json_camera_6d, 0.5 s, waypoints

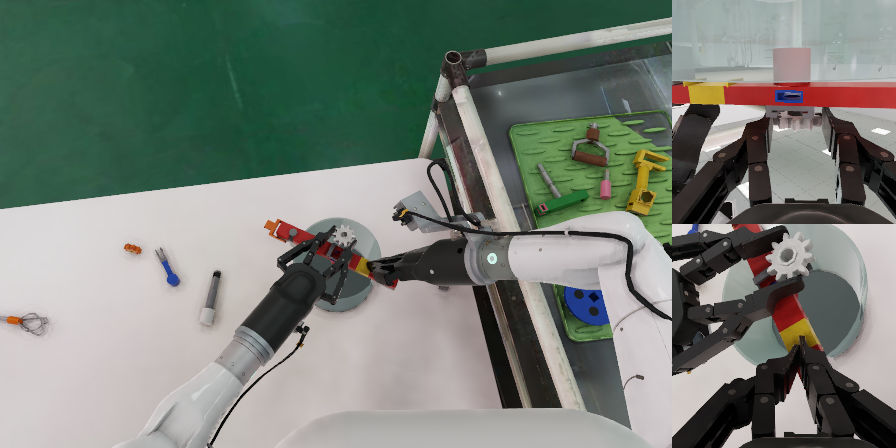R 65 75 927, -60 11 80, 72 -36 59, 0. L 10 26 942, 56 -65 51, -82 -53 22, 40. Camera 1037, 0 -40 -92
{"right": {"position": [0.065, 0.075, 0.927], "rotation": [-0.349, -0.928, -0.134, 0.724, -0.357, 0.591], "gripper": 0.000}, "left": {"position": [0.010, 0.026, 0.942], "rotation": [-0.125, 0.540, 0.833, -0.818, -0.531, 0.222], "gripper": 0.040}}

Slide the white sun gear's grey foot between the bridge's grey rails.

{"right": {"position": [0.069, 0.077, 0.930], "rotation": [-0.356, -0.926, -0.125, 0.730, -0.359, 0.582], "gripper": 0.000}, "left": {"position": [0.010, 0.027, 0.943], "rotation": [-0.124, 0.541, 0.832, -0.818, -0.531, 0.223], "gripper": 0.000}}
